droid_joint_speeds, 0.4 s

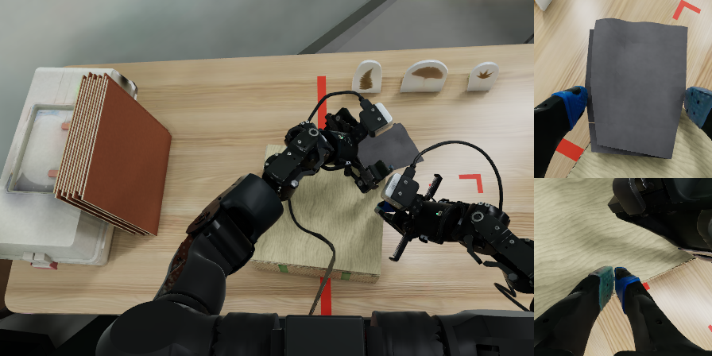R joints 12 53 -49 89 33 26 -11, 267 -108 112, 39 64 -67, 86 -52 0, 0. L joints -47 5 56 34 -31 -28 27, 381 -110 111, 27 -65 -71, -89 -45 6, 83. Camera 1 5 928, 37 10 -92, 2 -99 -11

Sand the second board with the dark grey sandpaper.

[0.00, 0.00, 0.00, 0.00, 0.00, 0.00, 0.00, 1.00, 0.00, 0.01, 0.00, -0.02, 0.00, 0.00, -0.01, 0.47]
